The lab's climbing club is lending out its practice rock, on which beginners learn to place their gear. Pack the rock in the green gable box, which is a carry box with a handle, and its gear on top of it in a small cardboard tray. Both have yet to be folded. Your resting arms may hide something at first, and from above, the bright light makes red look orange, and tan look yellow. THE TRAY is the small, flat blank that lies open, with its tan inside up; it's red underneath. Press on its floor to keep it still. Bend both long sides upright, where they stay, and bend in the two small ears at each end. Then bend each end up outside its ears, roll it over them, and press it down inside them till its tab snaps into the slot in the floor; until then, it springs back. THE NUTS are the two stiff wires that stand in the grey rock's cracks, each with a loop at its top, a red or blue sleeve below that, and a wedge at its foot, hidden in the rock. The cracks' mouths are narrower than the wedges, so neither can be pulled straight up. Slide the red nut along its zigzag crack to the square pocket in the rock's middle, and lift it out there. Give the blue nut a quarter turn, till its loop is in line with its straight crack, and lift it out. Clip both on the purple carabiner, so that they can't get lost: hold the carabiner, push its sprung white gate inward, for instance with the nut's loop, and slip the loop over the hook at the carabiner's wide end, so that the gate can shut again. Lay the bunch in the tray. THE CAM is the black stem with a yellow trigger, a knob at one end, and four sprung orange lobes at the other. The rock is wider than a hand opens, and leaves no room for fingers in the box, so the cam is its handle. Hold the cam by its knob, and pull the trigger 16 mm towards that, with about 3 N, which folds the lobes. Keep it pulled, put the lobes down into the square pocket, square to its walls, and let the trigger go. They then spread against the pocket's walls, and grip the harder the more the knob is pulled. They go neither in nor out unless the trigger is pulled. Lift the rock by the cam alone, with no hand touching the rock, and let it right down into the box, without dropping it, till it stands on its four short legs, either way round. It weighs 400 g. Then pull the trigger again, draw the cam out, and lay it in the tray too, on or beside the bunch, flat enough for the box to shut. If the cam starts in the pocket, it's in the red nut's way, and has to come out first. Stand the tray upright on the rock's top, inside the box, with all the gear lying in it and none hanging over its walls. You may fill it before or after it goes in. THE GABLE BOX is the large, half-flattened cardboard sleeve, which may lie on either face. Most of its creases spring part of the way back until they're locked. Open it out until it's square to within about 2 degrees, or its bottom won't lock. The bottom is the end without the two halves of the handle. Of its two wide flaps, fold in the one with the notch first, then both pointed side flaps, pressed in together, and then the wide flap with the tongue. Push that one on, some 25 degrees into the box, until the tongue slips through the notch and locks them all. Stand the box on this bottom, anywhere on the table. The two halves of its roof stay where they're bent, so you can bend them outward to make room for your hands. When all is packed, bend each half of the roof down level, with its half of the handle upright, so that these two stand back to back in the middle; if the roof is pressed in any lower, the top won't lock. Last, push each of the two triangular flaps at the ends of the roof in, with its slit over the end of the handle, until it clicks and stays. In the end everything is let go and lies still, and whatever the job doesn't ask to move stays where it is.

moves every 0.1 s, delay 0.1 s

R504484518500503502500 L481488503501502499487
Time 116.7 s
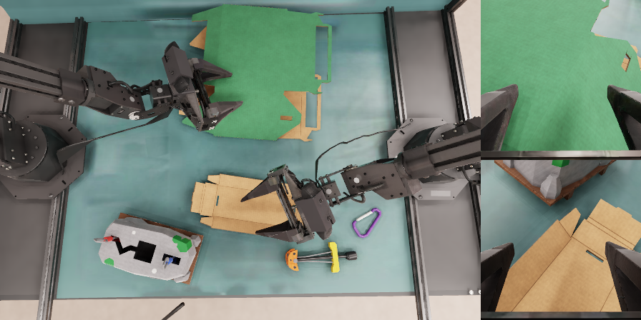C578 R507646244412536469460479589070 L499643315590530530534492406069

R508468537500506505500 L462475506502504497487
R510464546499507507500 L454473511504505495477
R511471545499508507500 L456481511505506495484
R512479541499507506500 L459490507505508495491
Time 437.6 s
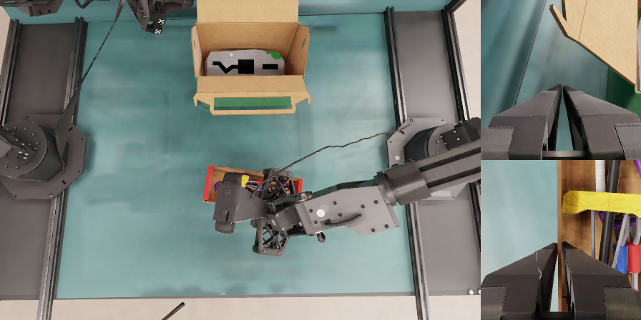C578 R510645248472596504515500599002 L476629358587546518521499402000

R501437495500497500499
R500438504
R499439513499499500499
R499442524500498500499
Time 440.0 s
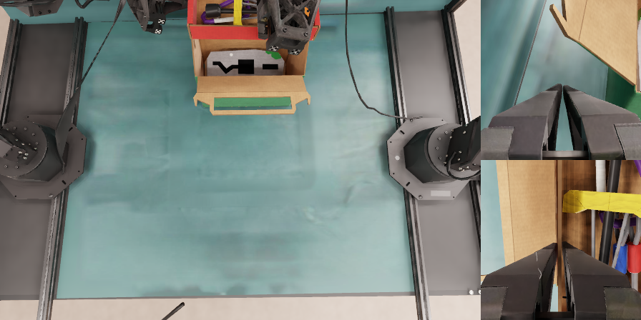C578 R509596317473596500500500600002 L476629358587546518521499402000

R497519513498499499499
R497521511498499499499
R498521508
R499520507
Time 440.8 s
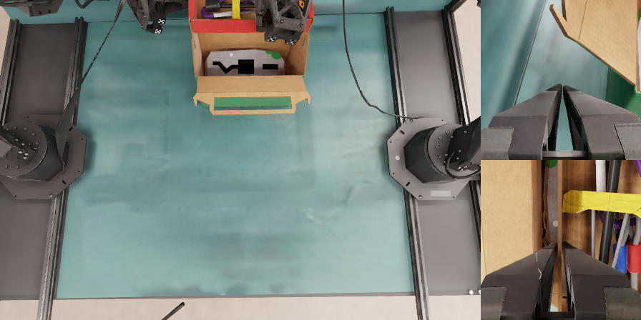C578 R509602322472596500497499600002 L476629358587546518521499402000

R499513503
R500510502
R500509501
R500509501
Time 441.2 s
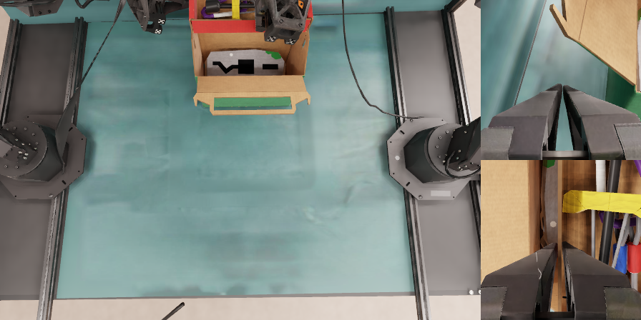C578 R509602323472596500496499600002 L476629358587546518521499402000

R499509502
R499509502
R500509502
R500510502
R499509502
R499509502
R499509502
R499509502
R499509502
R500507501
R500505501
R500504501
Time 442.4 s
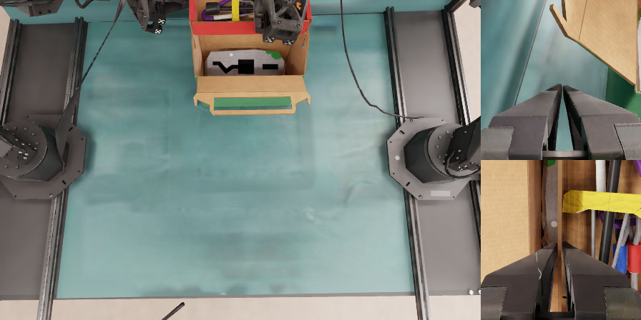C578 R509604323473596499497501600002 L476629358587546518521499402000

R500504500
R500503500
R500503500
R500503500
R500503500
R501502500
R501502500
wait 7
R502498499
R506496498
R505504499
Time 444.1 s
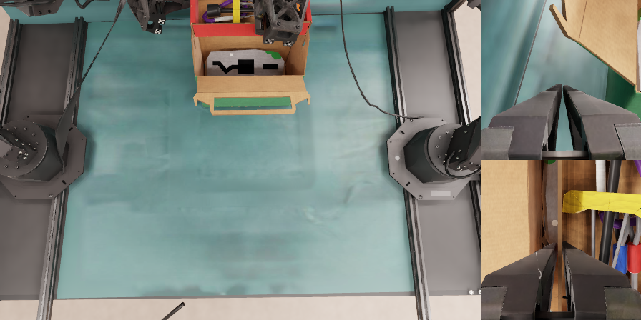C578 R509605323474597498497501600002 L476629358587546518521499402000

R504509499501500502499
R501512499
R501512499
R501513499
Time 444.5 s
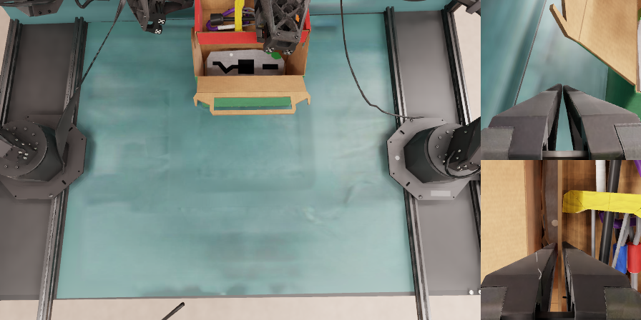C578 R510611323475597498497502600002 L476629358587546518521499402000

R501513499
R500523499500499501499
R500534499500499500499
R500538499
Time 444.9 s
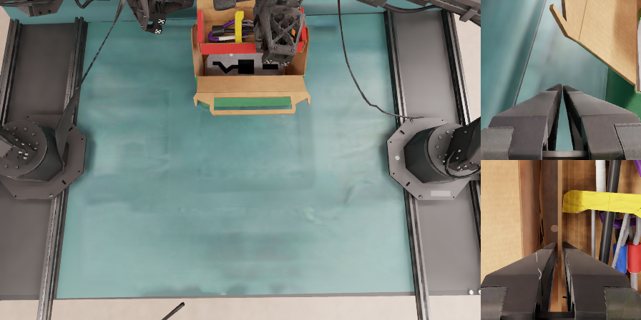C578 R510620323474597498497502600002 L476629358587546518521499402000

R500539499
R500539499
R499539498
R499531498
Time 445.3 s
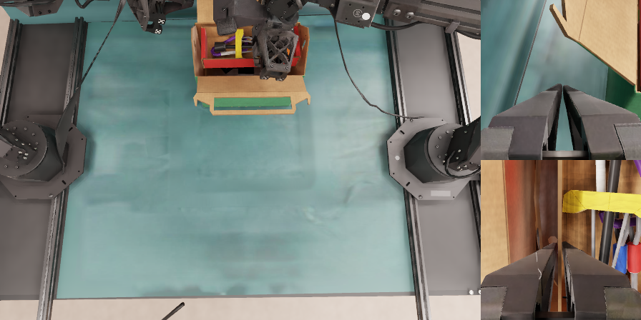C578 R510633323474597498497501600002 L476629358587546518521499402000

R499523498
R499518498
R499517498
R500512498
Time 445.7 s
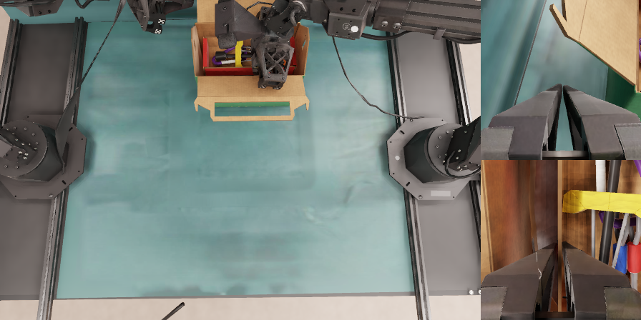C578 R510641323474597498497501600002 L476629358587546518521499402000

R500507498
R501507498
R501507497
R501506498500499498514
